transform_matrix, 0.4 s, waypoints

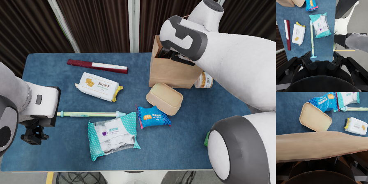R 626 -157 139, -7 26 -96, 13 96 25, 70. L 328 252 316, 0 2 -100, -100 1 0, 85. Camera 190 -12 869, 39 -1 -92, 0 -100 1
right matrix: -0.988 0.133 -0.073 0.626 0.109 0.958 0.265 -0.157 0.105 0.254 -0.962 0.139; gripper: 0.070
left matrix: -0.013 -1.000 -0.001 0.328 -1.000 0.013 0.015 0.252 -0.015 0.002 -1.000 0.316; gripper: 0.085

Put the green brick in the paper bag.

right matrix: -0.993 0.095 -0.073 0.631 0.073 0.963 0.260 -0.184 0.095 0.252 -0.963 0.281
